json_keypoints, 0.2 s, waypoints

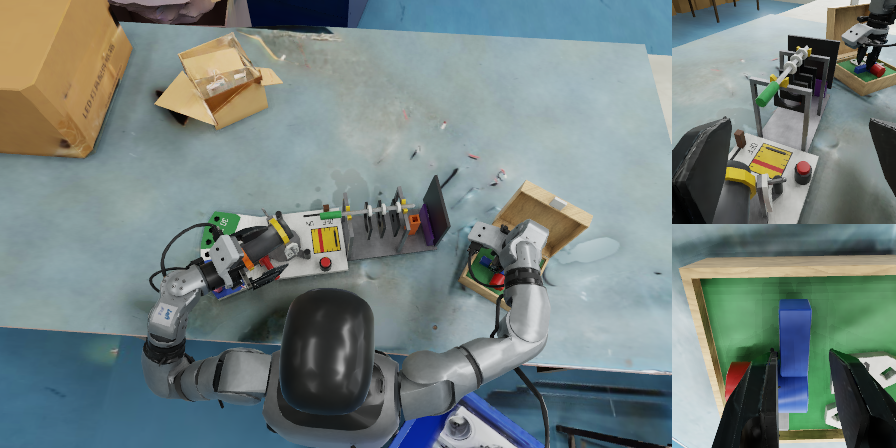R 289 -346 62, 2 -1 -100, 87 -49 2, 28. L 224 132 232, 56 -81 -17, -82 -57 0, 77. Camera -30 9 983, 38 1 -92, 8 -100 2
{"right": {"points": [285.7, -345.5, 182.3, 267.7, -334.5, 61.8, 309.5, -358.0, 62.9]}, "left": {"points": [156.9, 228.7, 252.5, 184.5, 103.7, 232.5, 264.5, 159.4, 232.4]}}

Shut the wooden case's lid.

{"right": {"points": [285.5, -346.2, 204.3, 267.9, -334.7, 83.6, 309.9, -359.0, 85.0]}, "left": {"points": [156.9, 228.7, 252.5, 183.6, 103.1, 232.5, 265.4, 160.0, 232.4]}}
